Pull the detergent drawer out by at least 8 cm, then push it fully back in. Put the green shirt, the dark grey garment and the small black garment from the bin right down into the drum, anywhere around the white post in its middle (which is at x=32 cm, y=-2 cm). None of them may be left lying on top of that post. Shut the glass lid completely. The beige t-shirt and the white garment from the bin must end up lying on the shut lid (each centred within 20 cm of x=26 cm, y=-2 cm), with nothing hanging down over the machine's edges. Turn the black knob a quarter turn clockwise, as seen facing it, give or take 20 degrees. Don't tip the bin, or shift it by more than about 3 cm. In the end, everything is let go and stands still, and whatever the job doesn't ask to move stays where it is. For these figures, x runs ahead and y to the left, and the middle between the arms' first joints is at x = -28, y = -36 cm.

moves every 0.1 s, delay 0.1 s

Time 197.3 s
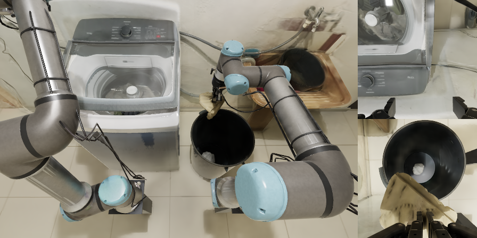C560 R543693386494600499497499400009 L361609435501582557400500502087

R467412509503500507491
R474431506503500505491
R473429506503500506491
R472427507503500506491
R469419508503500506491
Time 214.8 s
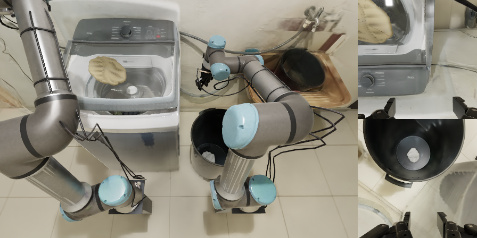C560 R536718424492600502422495438044 L361609435501582557400500502087

R526606491498512495500
R530617480497514494500
R532621468497515493500
R526596472498512494500
R529602460498513494500
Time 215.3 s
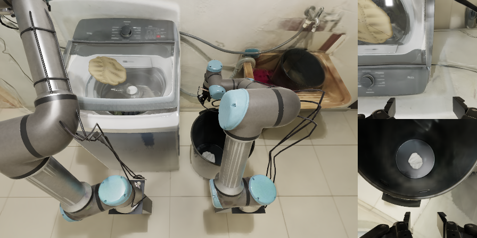C560 R545754420498600500413499450044 L361609435501582557400500502087

R530602450498514494500
R532605438498515493500
R533603428497516492500
R532594422498516492500
R529581421498515493500
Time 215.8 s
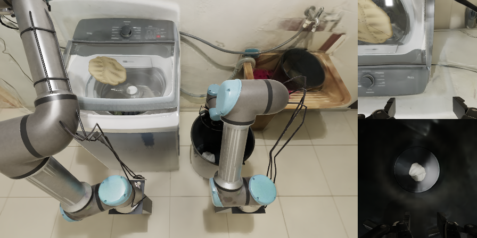C560 R554785405505600497407504464044 L361609435501582557400500502087

R526567424498514493500
R522553430498513494500
R518541439499511495500
R514530450499509496500
R510520464499506497500
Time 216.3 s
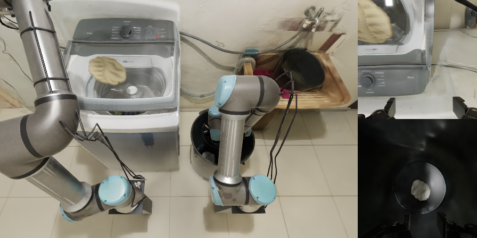C560 R562805383511599494403510477044 L361609435501582557400500502087

R507512477500504498500
R504507487
R502504493
R502502497
R501501499
